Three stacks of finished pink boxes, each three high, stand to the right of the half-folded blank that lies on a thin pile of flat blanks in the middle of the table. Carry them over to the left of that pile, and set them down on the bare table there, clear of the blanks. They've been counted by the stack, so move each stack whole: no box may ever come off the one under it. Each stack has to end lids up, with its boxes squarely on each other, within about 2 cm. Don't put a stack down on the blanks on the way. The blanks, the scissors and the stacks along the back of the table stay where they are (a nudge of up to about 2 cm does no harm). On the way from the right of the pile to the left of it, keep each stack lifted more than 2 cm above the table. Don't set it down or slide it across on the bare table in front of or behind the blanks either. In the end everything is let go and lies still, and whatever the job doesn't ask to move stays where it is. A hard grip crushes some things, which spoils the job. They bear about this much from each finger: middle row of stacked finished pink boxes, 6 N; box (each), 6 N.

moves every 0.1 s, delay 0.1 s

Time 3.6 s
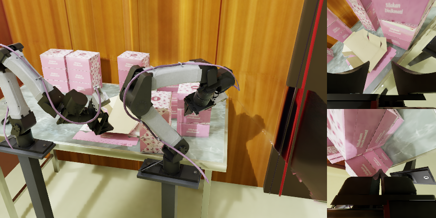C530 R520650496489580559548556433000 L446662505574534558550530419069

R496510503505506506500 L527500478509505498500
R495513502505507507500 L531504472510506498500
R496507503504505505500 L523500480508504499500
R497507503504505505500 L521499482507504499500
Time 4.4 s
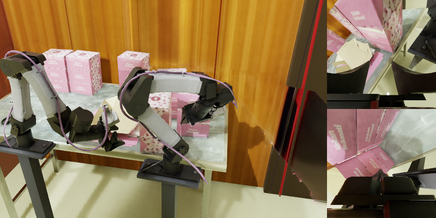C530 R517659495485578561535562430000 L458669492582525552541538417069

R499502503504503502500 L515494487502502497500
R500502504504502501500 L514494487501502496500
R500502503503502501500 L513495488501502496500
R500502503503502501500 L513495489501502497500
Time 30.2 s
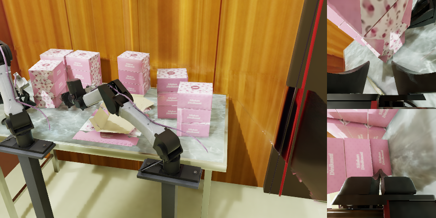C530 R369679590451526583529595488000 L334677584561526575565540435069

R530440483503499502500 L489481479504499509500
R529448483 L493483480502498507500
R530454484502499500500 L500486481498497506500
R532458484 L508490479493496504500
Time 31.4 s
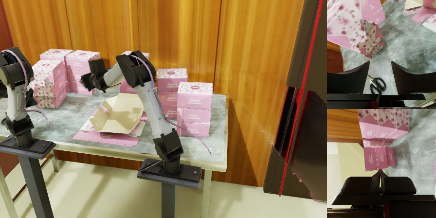C530 R401650580454526585531594488000 L347663563553541574566535433069

R540470483501500498500 L529503489490500500500
R539472483501500498500 L528503490491499501500
R540473483501500498500 L526502493493499502500
R540475483500500497500 L527502493493499502500
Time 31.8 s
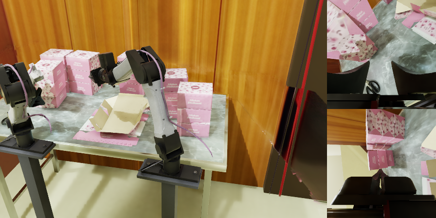C530 R414643577456527586533594487000 L358661559555545570561536430069

R540477483500500497500 L525503493493499501500
R540477483501500498500 L524503494494498500500
R541479482501500497500 L524502495495498500500
R540482481500500497500 L523501496496498499500
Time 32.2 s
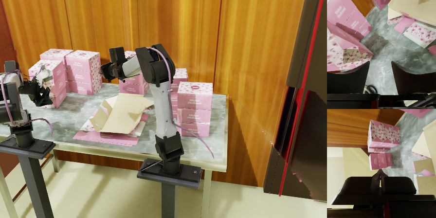C530 R427637575459529587535593485000 L369659557557547567555538426069

R540482481500500497500 L523500497497497498500
R541483481501500497500 L523499497497497498500
R539485482501500497500 L523499497497496497500
R539487481500500497500 L522497499498496497500
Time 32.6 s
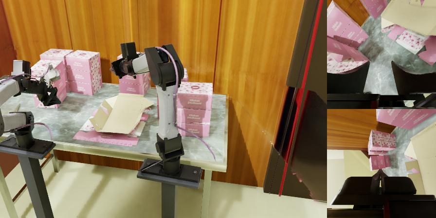C530 R441632572463530588537592484000 L380657555563544564551539423069

R539489480500500496500 L523494500498495496500
R539489480500500497500 L523493501499495496500
R539488481500500497500 L523490501499495496495
R539490480500500496500 L524488502499495495495
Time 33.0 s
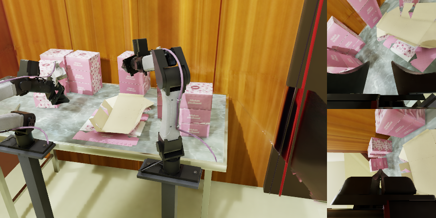C530 R455628569467532589539591482000 L391654552569540561548538421068

R537491480500500496500 L524487503499495496500
R536489480501499496500 L525488503499495496500
R535487481501499496500 L526485503499495497500
R535486481502499496500 L527482503500495496500
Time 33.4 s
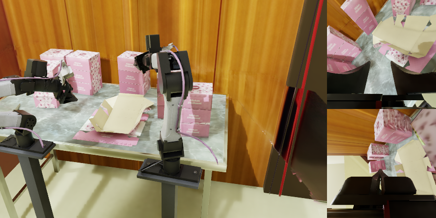C530 R469624566472533590541589480000 L402652550573537557546536419064

R534483481502499496500 L528479503501495496500
R534480481503499496500 L530476503502495496500
R533476482504499496500 L530477503502495497500
R519476486505498497500 L520480506502494497500
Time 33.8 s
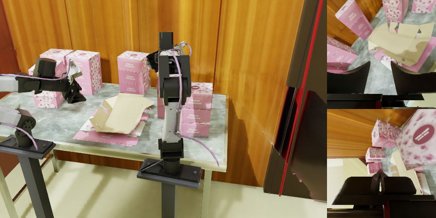C530 R483622563477536591543587477000 L413650547576537554543534416064

R520476485505497496500 L521480505503494497500
R525480483504498496500 L527478503504495497500
R532479482504499495500 L534478500503496497500
R532479482504499495500 L534480500503496497500
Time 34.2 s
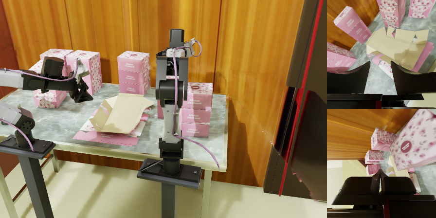C530 R494620561480536591545586476000 L421648545577536553542535416064

R533480482503498495500 L535481500503495497500
R531483483502498495500 L535481499503496497500
R530484483502497495500 L535481498504496497500
R530486484502497495500 L536482497504496497500
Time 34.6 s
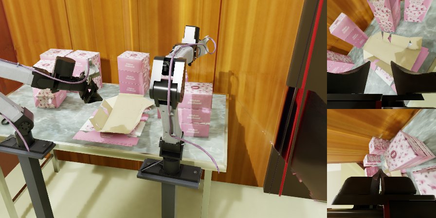C530 R509617557486538591547584473000 L432647542577537552539537416064

R531489485502497495500 L536484497504496497500
R531492485501496496500 L536486496504495497500
R531493484501496496500 L537487495504495496500
R530492483502496496500 L537488495503496496500
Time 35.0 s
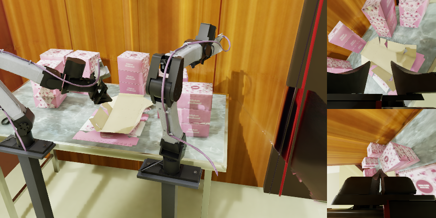C530 R523615553490539591549582470000 L443647539578535552538539416064

R529493483502496496500 L536490494503496497500
R528494482502495496500 L537491493503496497500
R529496483502495496500 L538492491504496497500
R527501482502495497500 L536494492504496497500
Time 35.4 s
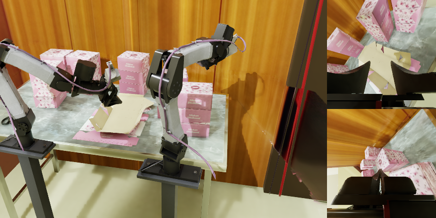C530 R537615548493540591550581468000 L454647535578534552537541417064

R526506481502496498500 L535496492504496497500
R525510481502496499500 L535497491504496497500
R514505486502495499500 L527495494503496497500
R512508486502495499500 L526496493503497497500
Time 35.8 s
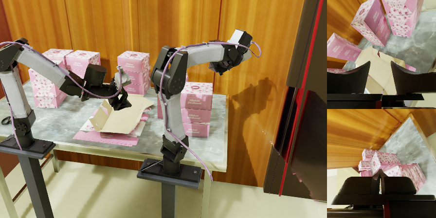C530 R550620542494541591550580467000 L464650532579533552537543418064

R513509485503496499500 L529496492503497496500
R520515481502497500500 L535500489504497497500
R511513486502497501500 L527501491504497498500
R508518486502496500500 L526502492504497498500
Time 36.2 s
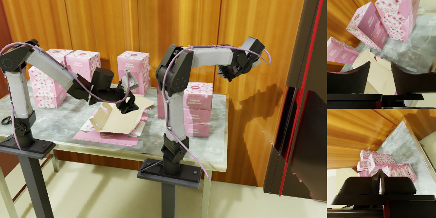C530 R558625538495541591549580467000 L471651529579531552537544418064

R507521485502496500500 L529501490504497497500
R512531482501497501500 L534504487504498497500
R509538482501498502500 L534509486504498498500
R504540482 L533510487504497498500
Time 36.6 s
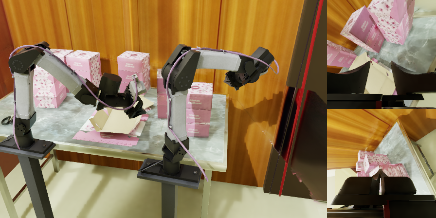C530 R565632533496541591549580466000 L480654525580529552536546419064

R499539483501498501500 L533510487503497497500
R495540484 L532511486503497497500
R491541485500498501500 L532512486503498497500
R489541485 L531513486503498497500
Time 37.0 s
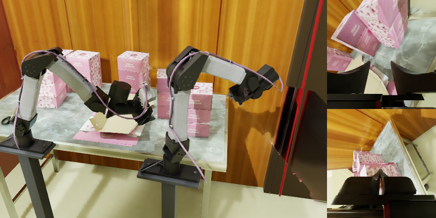C530 R568646527497541591549580465000 L489660521581528552536546419064

R487538487499498501500 L528513487503498497500
R486532489 L525511488503498496500
R485526491500499500500 L521509490503497497500
R487522492 L518507491502497497500
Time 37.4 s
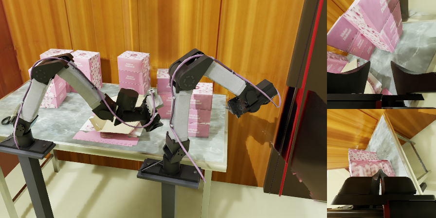C530 R567657523497543590550579464000 L497664518582525551536547419064

R488516494499500502500 L514504493502497497500
R488513495 L512504493502498497500
R489512496 L511505493502498498500
R488513495 L511506493
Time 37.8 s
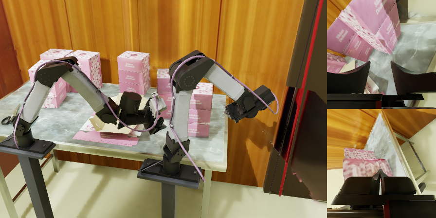C530 R565662522498543590550578463000 L500666517582524551537547420064

R488512496 L511506493
R488512495 L511506493501498498500
R489510496 L509504494501498498500
R489508497 L507504494
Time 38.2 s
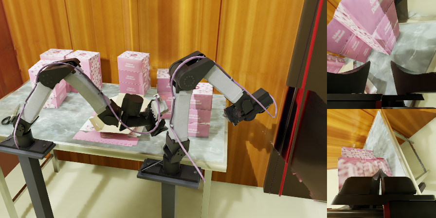C530 R564665521498543590550578463000 L501668516583524551536547420064

R489506498 L506504494
R489505498 L506504494
R490504498500499503500 L506505495
R490503499 L505504495
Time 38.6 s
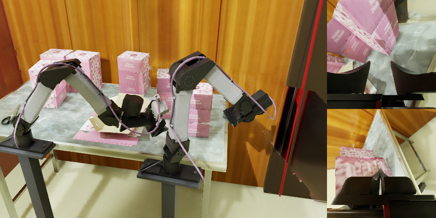C530 R564666521498544590550578463000 L501668516583523551537547420064

R491502499 L505504495
R492501499 L505503495
R494499500 L505503495
R495498500 L504503496
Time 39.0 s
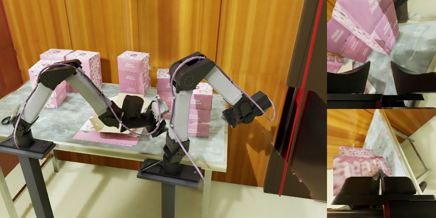C530 R562667521497544590549579463000 L502669516583523551537547420064

R496497501 L502500498
R497496501 L501498500
R498497501 L501498501
R499497500
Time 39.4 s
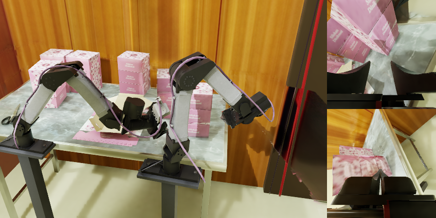C530 R562667521497544590548579463000 L503669515582522553538547421064

R499498500
hold
hold
hold
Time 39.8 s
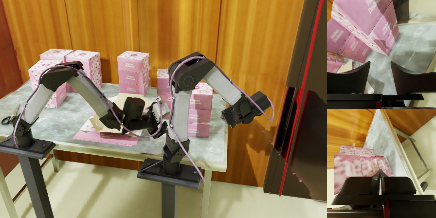C530 R561666521497543590548580464000 L503669515582522553539547421064

hold
R498504503499499501500 L506504503499501500500
R496507505498497501500 L513507506500502500500
R494511507497496502500 L517511510500503500500
R494514508496495502500 L517512512500504501500
R498513506496496502500 L511508514
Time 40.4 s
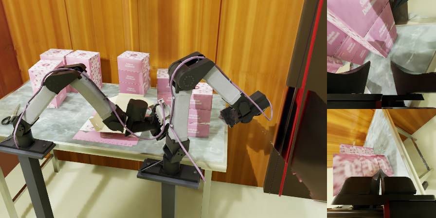C530 R559667522494544590548580464000 L507672514583521552538547420064

R502510504497498500500 L506503512
R506505504 L503500508
R507504504 L503500506
R507504504 L502501507
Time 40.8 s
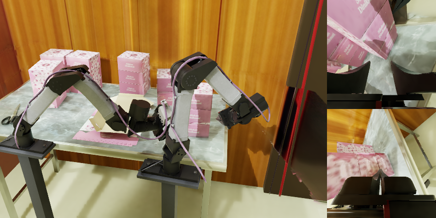C530 R557669522490545589546581464000 L509673516584522551536547420064

R507504504 L501502507
R507502504 L501502507
R506501503 L501502505
R504500502 L501502502
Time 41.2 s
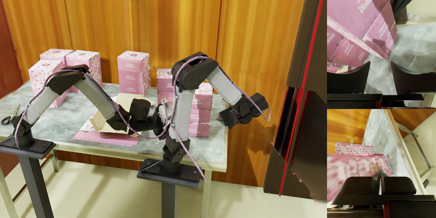C530 R558670523490546588548580463000 L509673518584522550536547419064

hold
R498504503499498501500 L505504505
R495507505498496502500 L510507510501501500500
R492511506497495502500 L513510514
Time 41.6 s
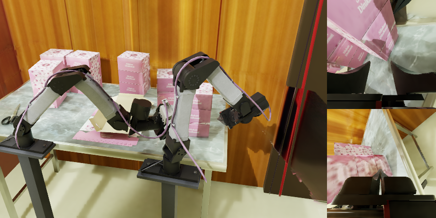C530 R559671524490547588549579463000 L511673518584521550536547419064

R491512505496495502500 L513512515501502500500
R491511504496495503500 L512510514
R492510504497496503500 L511506511
R494507502498497502500 L508502507
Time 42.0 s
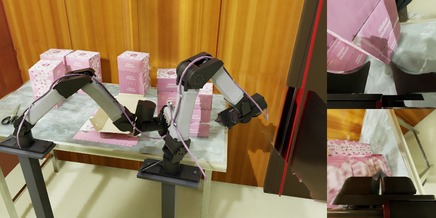C530 R557674526484550585549579463000 L514678524584522549535548419064

R494506501498498502500 L507500505501502499500
R494505501498498502500 L506500505
R494505501498498502500 L506501506
R494504501498498502500 L505502506
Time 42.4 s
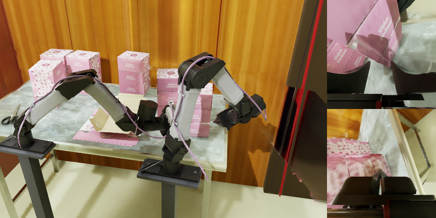C530 R555676527481551584550579463000 L517679526585522548533548419064

R495504501498498502500 L504502506
R495504500498499502500 L503501505
R495504500 L502501506
R496503499 L502500506
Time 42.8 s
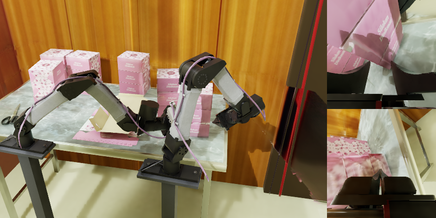C530 R555677528479552583550578463000 L518680527585522547533548419064

R495503499499499503500 L501500506
R496503499499499503500 L501500505
R496502499 L500500505
R496500499 L500500504
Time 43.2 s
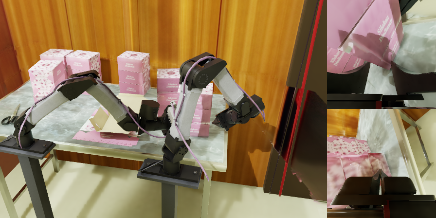C530 R554678528479552582550578463000 L518680528586522547533548419064

R496500499 L500500504
R497500499 L500500504
R498500499 L500500504
L499500503
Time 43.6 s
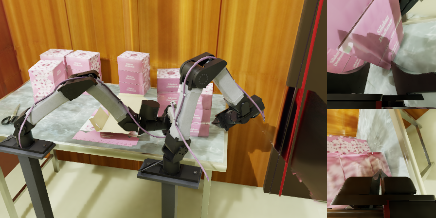C530 R554678527478553582549579463000 L519680528586521547533548419064

L499499502
hold
hold
hold
R494498500 L500498498
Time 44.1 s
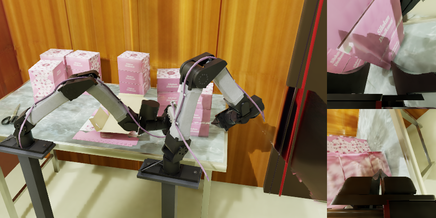C530 R554678527477553582549579463000 L519680529586521547533548419064

R488496499 L500495496500501499500
R483496500501500502500 L502490492499503498500
R480495500501500503500 L503486488499504497500
R481494500501500504500 L504479483499506496500
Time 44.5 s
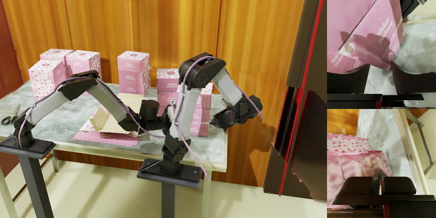C530 R552678527477552582549579464000 L519680529585521548534548419064

R478494500502499506500 L507472477499508495500
R478492498502498506500 L505466475500508494500
R478489497502498506500 L503461476500507494500
R475483495502497504500 L498456472500508494500
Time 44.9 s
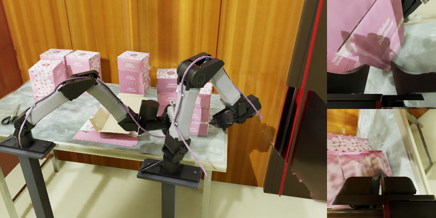C530 R551678527478553582550579463000 L518680529585520549534548420064

R472479493502497504500 L494452470500508494500
R469474493501497503500 L490449467500509494500
R467471493500498503500 L487448465500510495500
R464466493499498503500 L482447463500512496500
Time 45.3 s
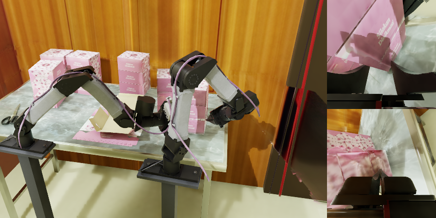C530 R546672525477553582550578463000 L514674528585520548534549420064

R463462493497499503500 L478447462500513496500
R457461493495499505500 L470448465499514497500
R454459494494500505500 L465448469499514497500
R455460497494500505500 L466451472499514497500
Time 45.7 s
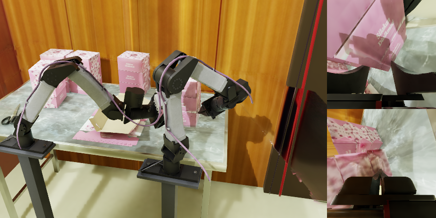C530 R536660522475558578550576459000 L503663526586519547533550419064

R459463499495501505500 L468455475499514497500
R461467499494502506500 L470461477499514497500
R460469500494503507500 L470466479499514498500
R460468502494502506500 L469468482499514498500
